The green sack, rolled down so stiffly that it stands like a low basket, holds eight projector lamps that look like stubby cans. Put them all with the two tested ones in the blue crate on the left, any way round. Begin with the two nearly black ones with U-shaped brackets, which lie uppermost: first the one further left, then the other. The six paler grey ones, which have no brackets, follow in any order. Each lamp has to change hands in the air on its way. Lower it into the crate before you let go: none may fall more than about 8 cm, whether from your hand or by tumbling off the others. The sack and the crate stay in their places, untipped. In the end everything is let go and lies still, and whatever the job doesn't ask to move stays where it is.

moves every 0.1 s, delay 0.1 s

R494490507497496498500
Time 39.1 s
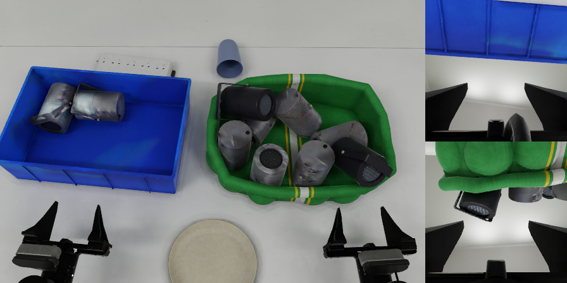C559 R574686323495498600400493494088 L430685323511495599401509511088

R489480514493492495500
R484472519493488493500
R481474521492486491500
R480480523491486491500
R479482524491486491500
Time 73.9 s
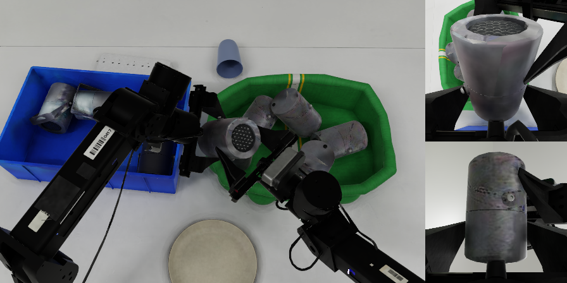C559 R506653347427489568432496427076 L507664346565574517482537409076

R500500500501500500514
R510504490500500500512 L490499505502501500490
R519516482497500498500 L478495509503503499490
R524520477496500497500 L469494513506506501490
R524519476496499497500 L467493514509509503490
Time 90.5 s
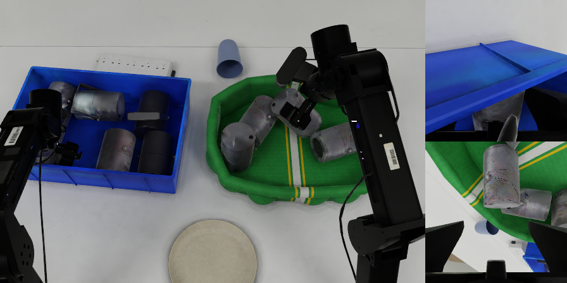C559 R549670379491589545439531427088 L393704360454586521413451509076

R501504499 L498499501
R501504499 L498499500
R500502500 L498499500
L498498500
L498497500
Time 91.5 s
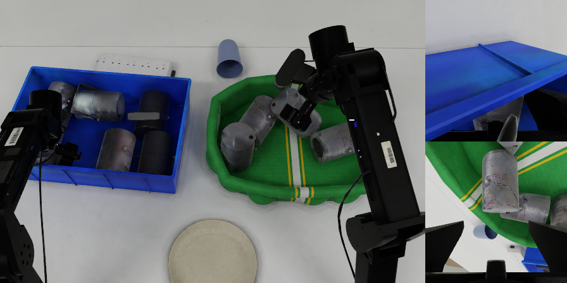C559 R549671379492590544439531427088 L393704360453586522414450509076

hold
R500513501 L500500500499500500514
R500527502501500499500 L500500500499500500513
R498532510 L500500499499500500511
R496528518504500500500 L502503497
R496526521503500500500 L509493493
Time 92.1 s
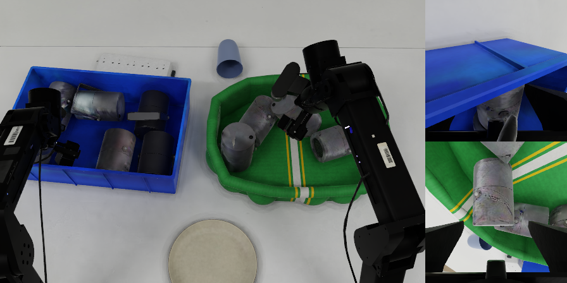C559 R549683381494590542440531426088 L392702361452585522414449508087

R497526520 L515482490
R497524517 L520470490
R498521514 L520466490
R499516512 L519472491502497492500
R499513510 L518479494505495486500
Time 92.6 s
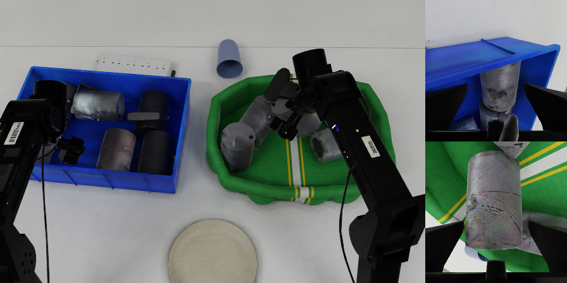C559 R547694387494590543440531426088 L399691358454586522413451508087

R500507507 L519484497506493480500
R501502504 L521486498505493478500
R501500502501500501460 L524486498503494476500
R501500501501500501460 L526486498502495476500
R501500501500500501460 L529486498501496476500
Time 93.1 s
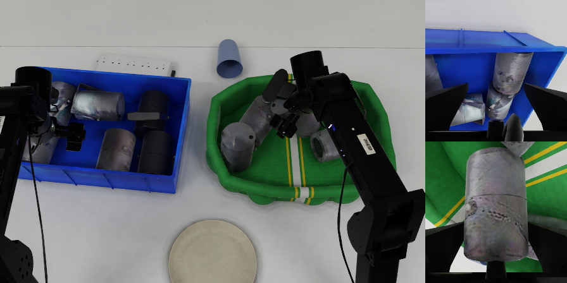C559 R547696389494590544440532426075 L408683358480594527402480496087

R500500501500500500460 L531487497500496476500
R498487500501500501460 L534486497499497476500
R495474499502499501490 L535486496499497477500
R491464495509497503490 L537487495497497477500
R488461491514495505490 L539486495496497477500
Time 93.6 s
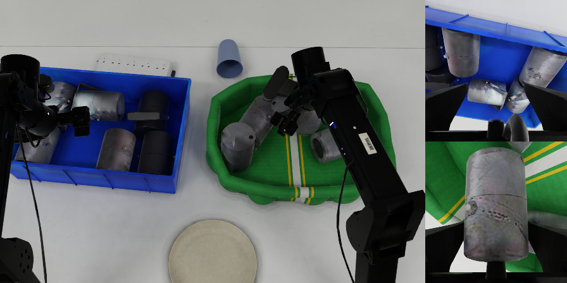C559 R547691388493589545441532426075 L422677357511595528401514490087

R486463489519493508490 L540486495495498477500
R485463490522493509490 L540487494495498478500
R484464489523492509490 L540488493494498479500
R482463488523492509490 L541487493493498479500
R481464486523491510490 L541487493492498479500
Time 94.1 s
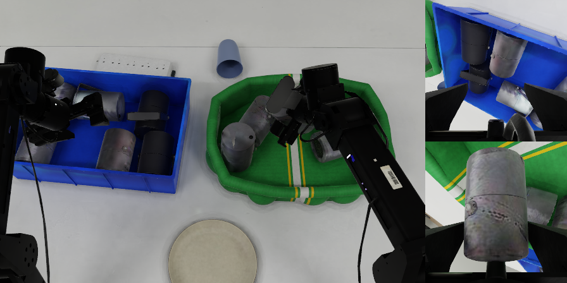C559 R541679380478574564444544430075 L439670356539589523411543485087

R481465485523491510490 L541488492492498479500
R480466484523491510490 L541489491491497480500
R479465482524491510490 L541489492491497481500
R477465481523490511490 L541487493491497481500
R477465481523490511490 L541486493491497481500
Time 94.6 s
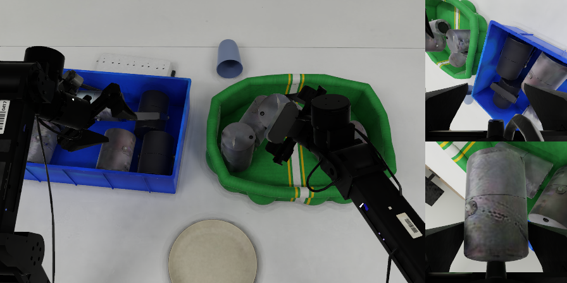C559 R532671370460550577447555436075 L457666353562577515427564474087

R476467480523491511490 L540486492491497481500
R475469479523491512490 L540486492491496482500
R474469479522490513490 L540485493491496482500
R475469478522490513490 L540485493491496483500
R475470477522491513490 L540484494491496485500
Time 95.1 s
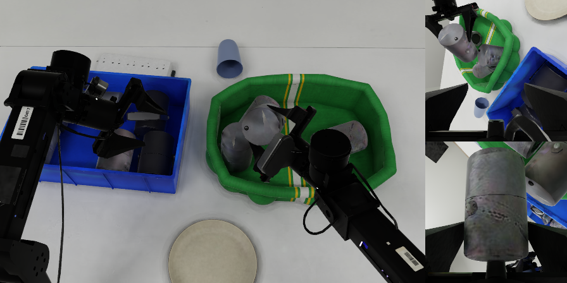C559 R521664361443522579447564444075 L475661350579561510447575460087

R473471475521490513490 L539484494491497487500
R483475484515493510490 L525488496494498492500
R486475485513495509490 L519490496496499495500
R487478484512496509490 L517491497497499496500
R485480482512496509490 L519491496498500496500
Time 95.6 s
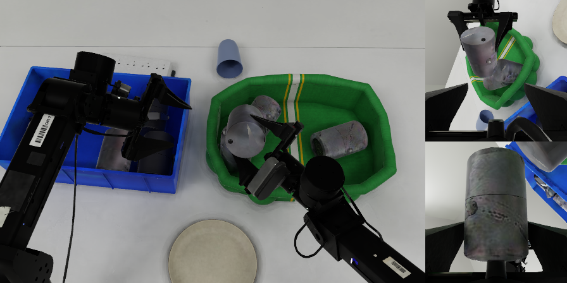C559 R510660352432501574446567449075 L487657348585553508457576451087

R492481489509498507490 L512493497
R495481491507500505490 L508494498
R496482491505501505490 L507495498
R495484490505500504490 L507495498
R497484491505500504490 L506496499
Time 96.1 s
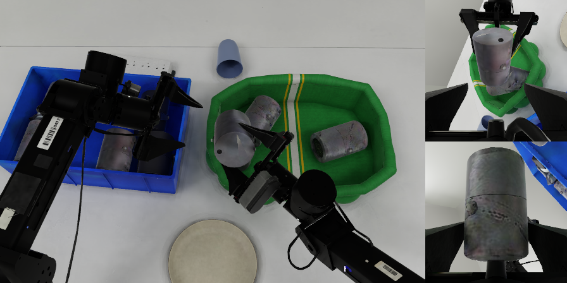C559 R505658348430495571445567450075 L491655347586551507459576449087

R499484493504501504490 L505497499
R498484493504501504490 L505497499
R498484493504501504490 L505497499
R498485493504501504490 L505497500
R501485495504501504490 L504499500
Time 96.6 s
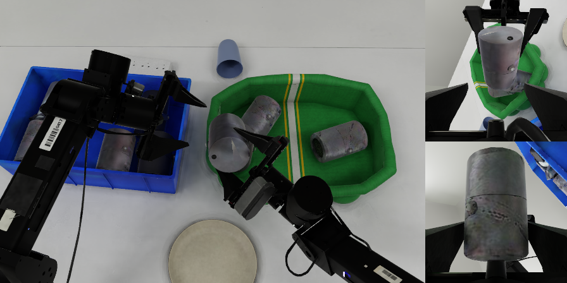C559 R503657345429494570445567451075 L493654347586551508459576450087

R503486498504502504490 L503499500
R503486499504502503490
R503486499504501503490
R502486498504501503490
R502486498504501503490
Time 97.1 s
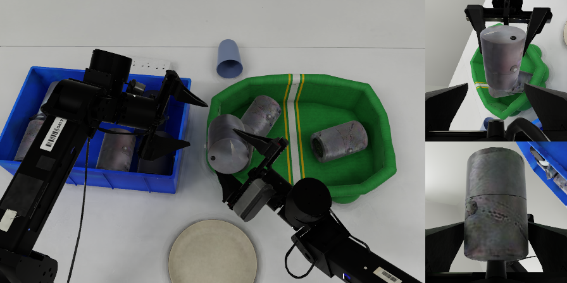C559 R503657345430493571444567451075 L493654347586551508459576450087

R502488499503501503490
R502492500502501502490
R501496500
R500497500
R500498500
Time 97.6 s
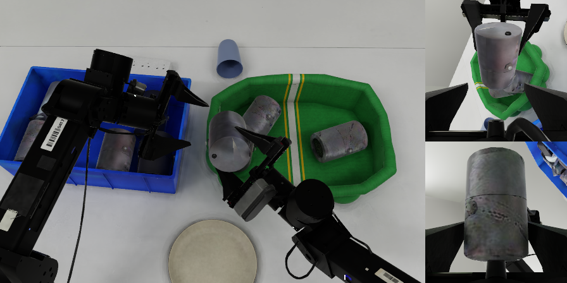C559 R504654344431489571442567454075 L493654347586551508459576450087

hold
hold
hold
L510506500499500500500
L519511500
L526516502
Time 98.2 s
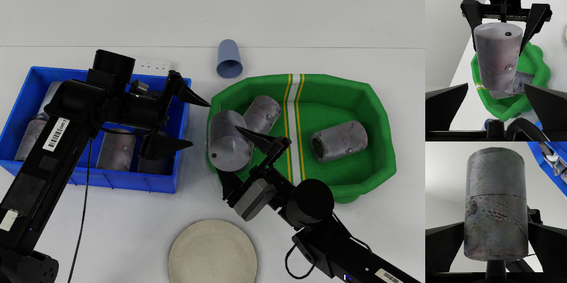C559 R504654344431489571442567454075 L497655347586550506459576450087

L526517505
L523516505
L521514505
L516511504
L513510504
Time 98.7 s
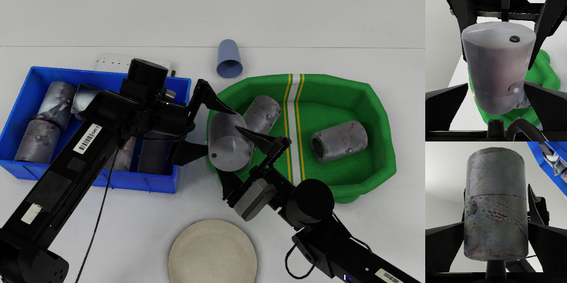C559 R504654344431489571442567454075 L508662348586551506459576450087

L506506503
L502504502
L499503502499499501460
L499503501499499501460
L499502501500499501460
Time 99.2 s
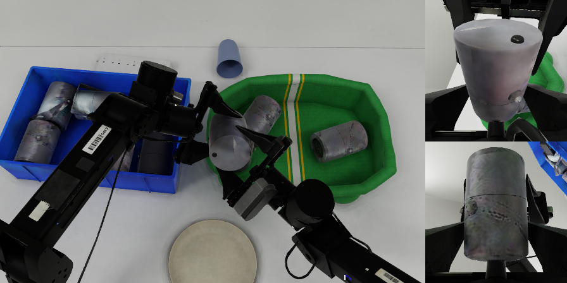C559 R504653345431489572442567454075 L510663348586551506459576450076

L499501501500499501460
R499501499500499500514 L499501501500499501460
R500501499500499500514
R509505490500499500512 L488500505501500501490
R519514482497500498500 L478496508503502500490
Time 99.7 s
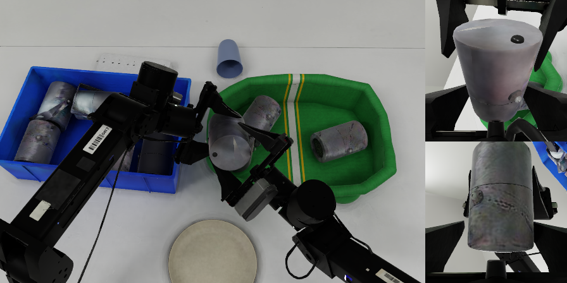C559 R505652343430486570442567455087 L509664349584553508458575449076

R526515477497500498500 L469496511507503504490
R528514477498501498500 L465496512511504507490
R522517486493499498500 L465499510512506510490
R514521495487497496500 L468499508513508512490
R509523506481496495500 L467500508514507514490
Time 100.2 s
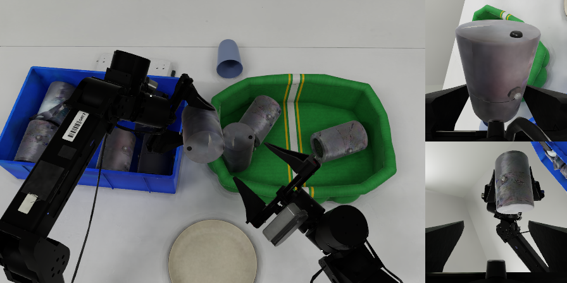C559 R516654334430489570442566453088 L493665355577562512446574460076

R505523511479495495500 L467501507514507514490
R504524514479494495500 L467501508513507514490
R503526515479493495500 L467502509512506514490
R504525516479494496500 L466504508512506515490
R504523516480494496500 L466503508512506515490
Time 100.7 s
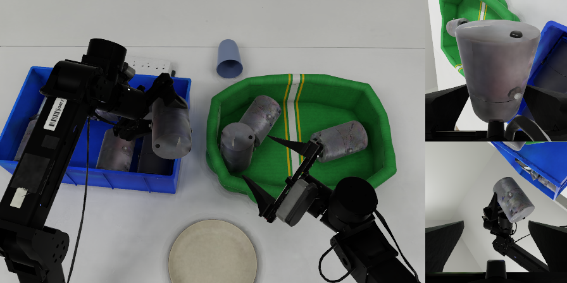C559 R519660341424511565450554432088 L476667360561576520427564478076

R504523515481494496500 L467503509511506515490
R504523515482494496500 L467504509511505516490
R504523514482494497500 L466506509510505516490
R504522513483495497500 L466506509510505516490
R504521512484495496500 L466507508509505516490
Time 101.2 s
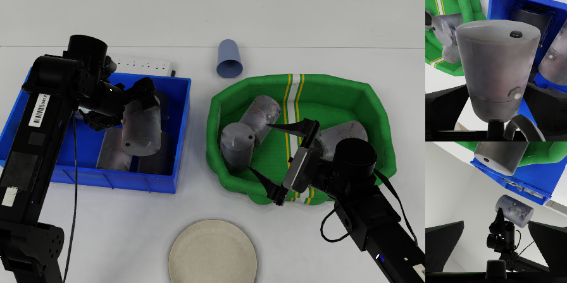C559 R521668349421528554457537418088 L459671365542586529411545492076

R504520511485495496500 L467507508509505517490
R504520509485494497500 L467506509509506517490
R504519508485494497500 L466507510508506517490
R503518507486495497500 L467509509508506517490
R503517506487495497500 L468511508507505517490
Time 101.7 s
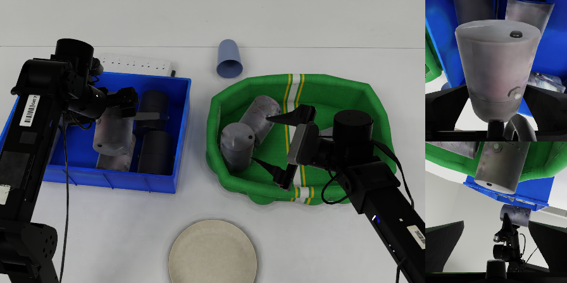C559 R523673356419540543463522410088 L443678369519592534402520501076

R503516504487495498500 L469512508506505516490
R503515503487495498500 L469514508505505514490
R502514501488495498500 L470517506502504510490
R502513500488496498500 L472518504500503506490
R502512499489496498500 L475520503499502503490
